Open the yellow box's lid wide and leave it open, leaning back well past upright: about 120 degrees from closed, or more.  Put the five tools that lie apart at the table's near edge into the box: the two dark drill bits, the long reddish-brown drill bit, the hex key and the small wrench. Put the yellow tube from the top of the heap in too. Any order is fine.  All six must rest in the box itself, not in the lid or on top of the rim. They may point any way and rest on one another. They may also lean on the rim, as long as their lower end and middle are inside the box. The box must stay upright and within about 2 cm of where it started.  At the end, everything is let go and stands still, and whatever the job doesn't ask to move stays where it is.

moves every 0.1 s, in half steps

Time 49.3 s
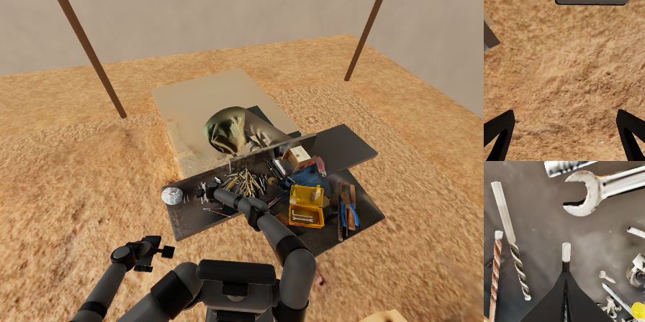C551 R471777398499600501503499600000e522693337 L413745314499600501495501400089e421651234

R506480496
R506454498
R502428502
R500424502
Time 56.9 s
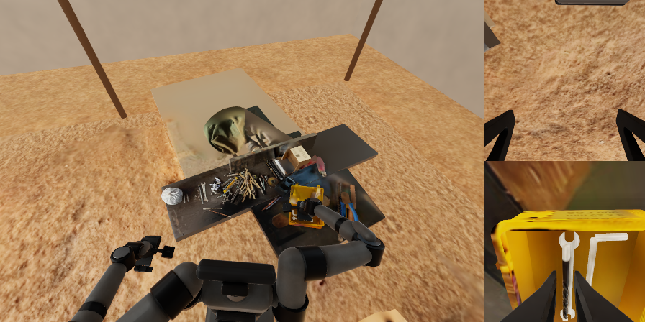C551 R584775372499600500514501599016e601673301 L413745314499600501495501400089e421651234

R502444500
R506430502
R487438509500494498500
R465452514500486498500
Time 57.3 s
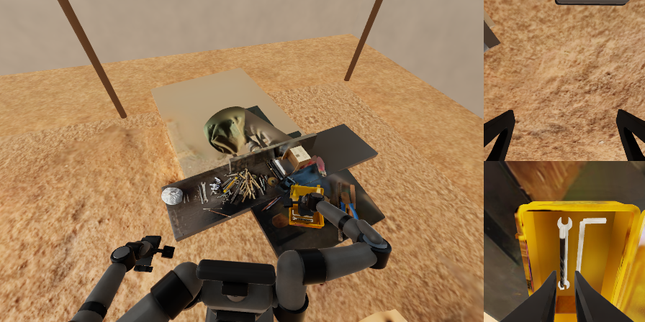C551 R583762374500600500512500599016e601667299 L413745314499600501495501400089e421651234

R443474522500478498500
R434492528500476498500
R432502527500476498495
R432504527500474500495
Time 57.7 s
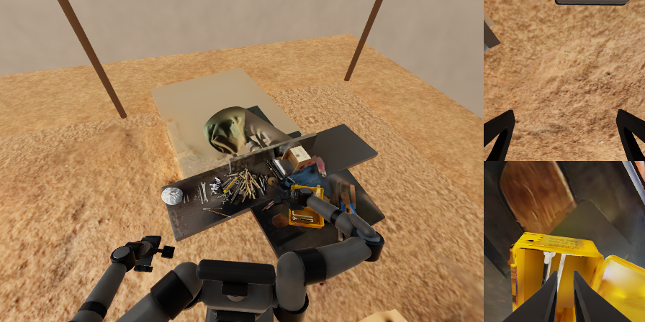C551 R570760380501600502495498600013e598668305 L413745314499600501495501400089e421651234

R437504524498474498500
R438502526498476498500
R434500528500476498500
R434500526500476498500
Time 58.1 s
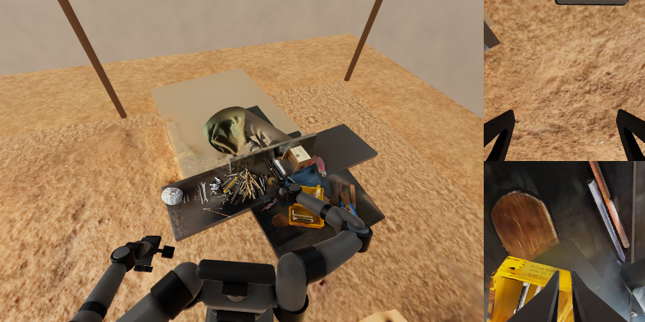C551 R557760385502600502479498598011e594671312 L413745314499600501495501400089e421651234

R436500528500476498500
R436500528500474498500
R434498530500474498500
R434498530500476498500
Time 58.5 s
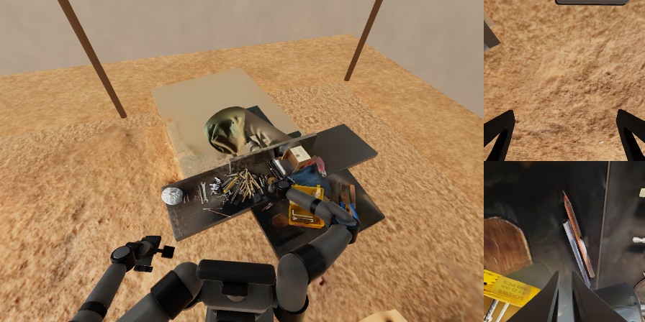C551 R544761391503600503462498592011e588674319 L413745314499600501495501400089e421651234

R434498530502476498500
R434500528500476498500
R434502526500476498500
R434500528500476498500
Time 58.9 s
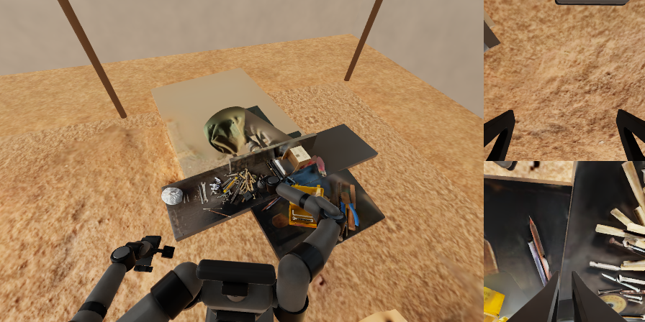C551 R533760397504600505449497586011e582677325 L413745314499600501495501400089e421651234

R434500526500474496500
R434500528500476496500
R431502525500476498500
R431504525500476498500
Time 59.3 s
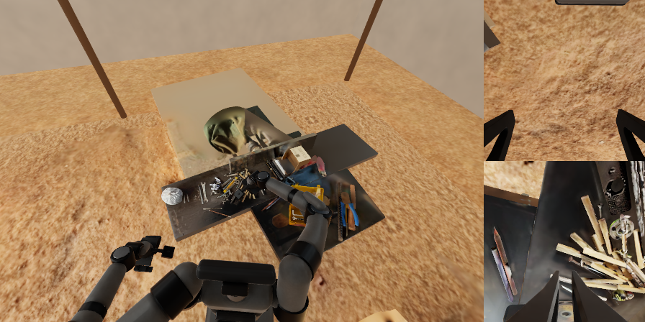C551 R518759404504600507433497574011e571680333 L413745314499600501495501400089e421651234

R433504524500474498500
R433502524500474498500
R433502524498476498500
R431502525498476496500
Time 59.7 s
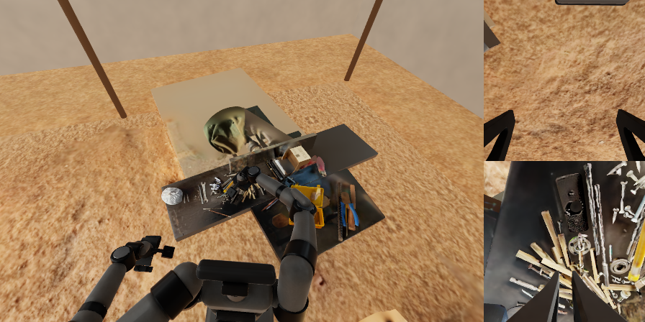C551 R506760410504600509421498562011e559683337 L413745314499600501495501400089e421651234

R431504525500476496500
R431506521500476498500
R454506509500486500500
R470520504498492500500
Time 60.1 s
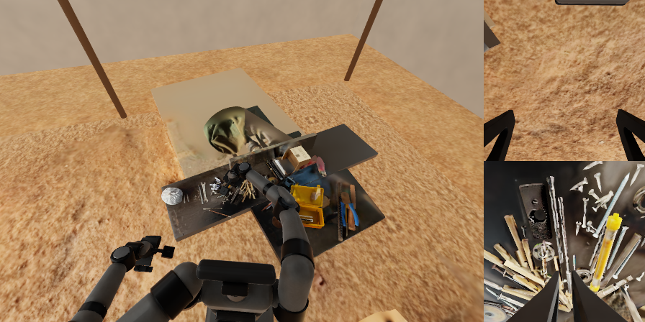C551 R495761414505599510414499551011e545685340 L413745314499600501495501400089e421651234

R484530505500492498500
R484534503500494500500
R480526499498494502500
R484512501
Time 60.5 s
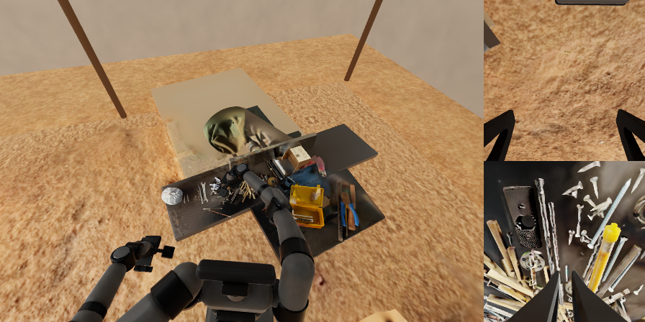C551 R493766416505599509412500548011e539687341 L413745314499600501495501400089e421651234

R492512499
R496514498
R500516498
R500514498
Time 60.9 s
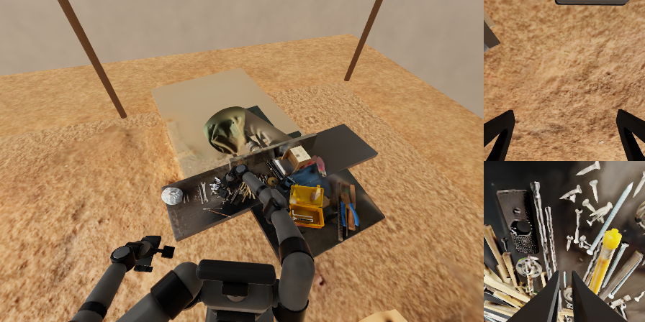C551 R493768416505599509412500548011e537688341 L413745314499600501495501400089e421651234

R498514498
R498512498
R498512498
R498508500
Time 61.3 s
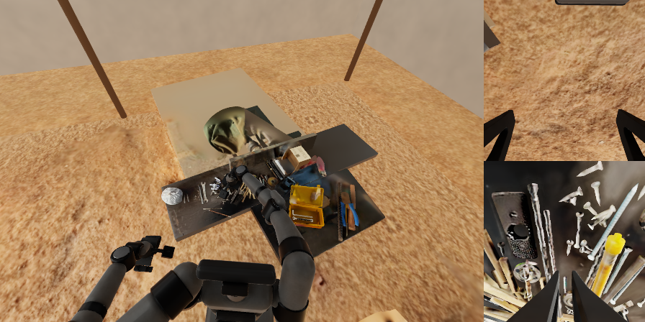C551 R493770416505599509412500548011e536689341 L413745314499600501495501400089e421651234

R498504498
hold
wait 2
R496504498
R496510498
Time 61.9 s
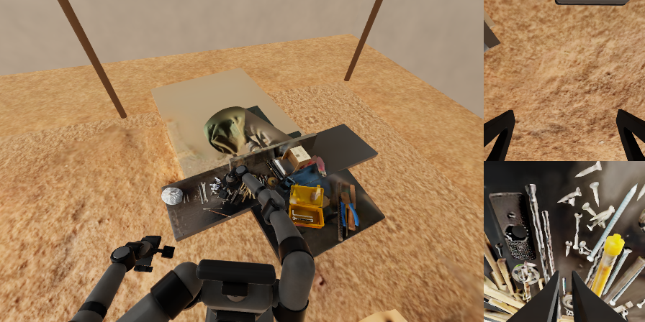C551 R493771416505599510412500548011e536689341 L413745314499600501495501400089e421651234

R498514498
R498514496
R498512496
R498508498
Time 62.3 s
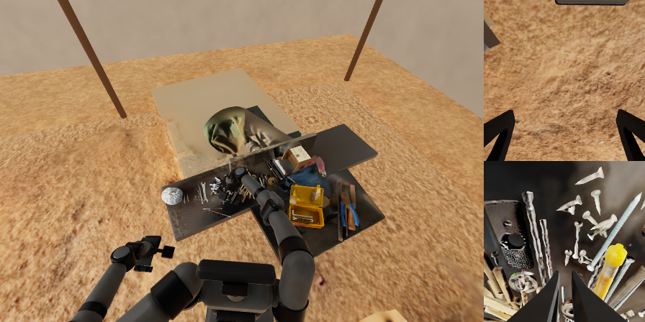C551 R492773415505599509412500548011e535690340 L413745314499600501495501400089e421651234

R500510498
R500510500
R500508498
R498504498
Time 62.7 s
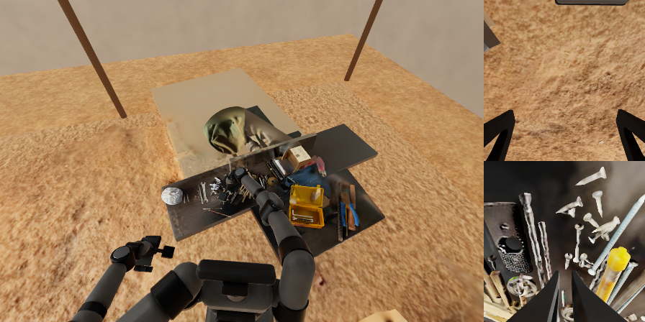C551 R492774415505599509412500548011e534691340 L413745314499600501495501400089e421651234

hold
hold
hold
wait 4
R502506500
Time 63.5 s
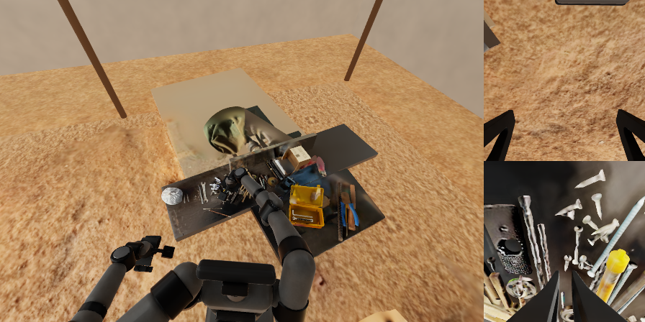C551 R492775415505599509412500548011e534691340 L413745314499600501495501400089e421651234

R502512502
R502514500
R498512498
R496508498
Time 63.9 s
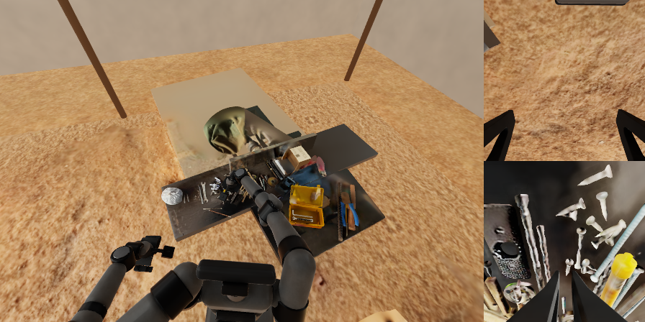C551 R492777416505599510412500548011e533692340 L413745314499600501495501400089e421651234

R498508498
R498506498500500500495
R500506496500500500495
R500506496500500500495
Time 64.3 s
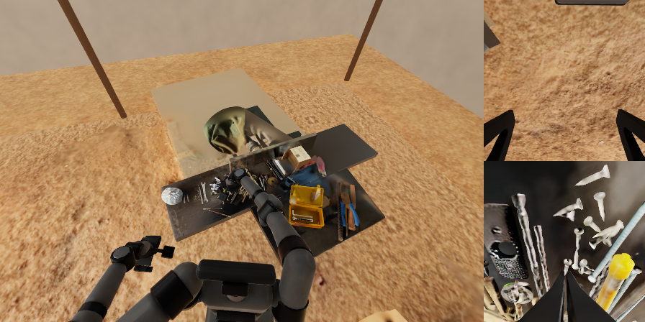C551 R492777416505599510412500547002e533692340 L413745314499600501495501400089e421651234

R500506496
R498506496
R500506496
R500504496
